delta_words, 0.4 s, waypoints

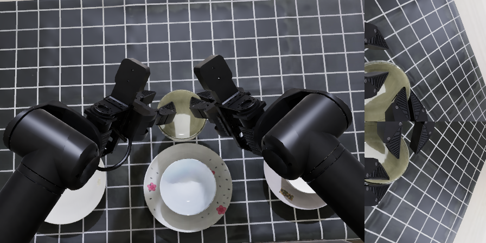R 36 938 227, -37 86 35, 79 9 61, 8. L -48 940 224, 33 86 38, 85 -9 -52, 39. Camera 1040, 0 98 19, 100 0 0

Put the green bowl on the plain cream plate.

R right 0 close 8 L up 1 tipaway 0 close 39
